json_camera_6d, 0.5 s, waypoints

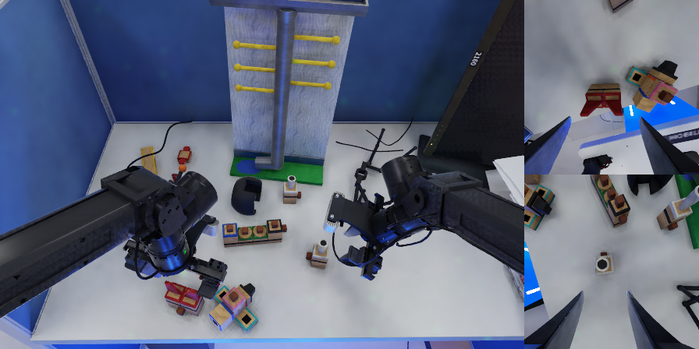R 165 140 695, -45 45 77, 33 -72 61, 57. L -140 187 625, 0 64 77, 94 27 -22, 87. Camera 703, 1 -65 -76
{"right": {"position": [0.165, 0.140, 0.695], "rotation": [-0.828, -0.532, -0.177, 0.330, -0.717, 0.614], "gripper": 0.057}, "left": {"position": [-0.140, 0.187, 0.625], "rotation": [0.350, -0.719, 0.601, 0.937, 0.270, -0.223], "gripper": 0.087}}

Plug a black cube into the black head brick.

{"right": {"position": [0.142, 0.157, 0.725], "rotation": [-0.843, -0.465, -0.271, 0.205, -0.743, 0.637], "gripper": 0.058}, "left": {"position": [-0.148, 0.216, 0.656], "rotation": [0.318, -0.719, 0.618, 0.948, 0.243, -0.205], "gripper": 0.088}}
